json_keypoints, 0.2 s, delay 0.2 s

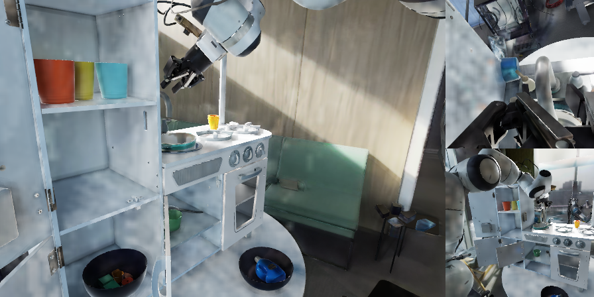R 790 36 627, 67 36 -65, 18 -93 -33, 45. Camera 46 472 672, 72 -64 -27, -66 -75 4
{"arm": {"points": [710.3, -7.4, 705.1, 784.2, 66.1, 637.4, 796.1, 5.9, 616.1]}}

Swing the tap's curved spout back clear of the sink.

{"arm": {"points": [748.2, 5.2, 673.8, 822.4, 79.6, 607.4, 834.7, 19.5, 585.7]}}
